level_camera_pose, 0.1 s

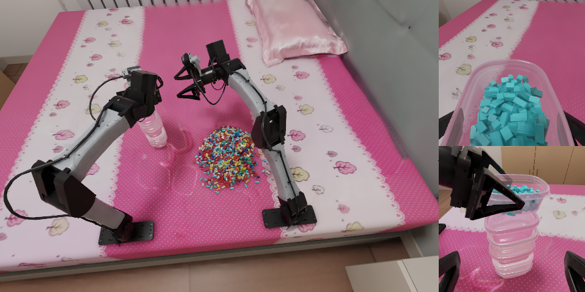R -160 550 615, -95 22 -22, -22 1 98, 97. L -305 548 578, -41 44 80, 90 8 42, 87. Camera 919, -1 85 53, 100 2 0
R460638404405522478478501598097 L424637395459544580590508542087

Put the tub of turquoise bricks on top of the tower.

R460638404405522478478501598098 L422637394457545578590511543084
